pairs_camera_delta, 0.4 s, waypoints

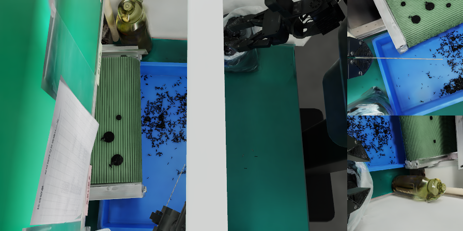R 163 -224 936, -73 4 68, 18 -95 25, 46. L -26 235 752, -25 17 95, 88 46 15, 1. Camera 1122, 0 -25 -97

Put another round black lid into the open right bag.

R: position x=-92 y=+78 z=-10 rotation rx=-0.8 ry=-6.3 rz=-11.1 grip=+1 | L: position x=+0 y=+0 z=+0 rotation rx=+0.0 ry=+0.0 rz=+0.1 grip=-1
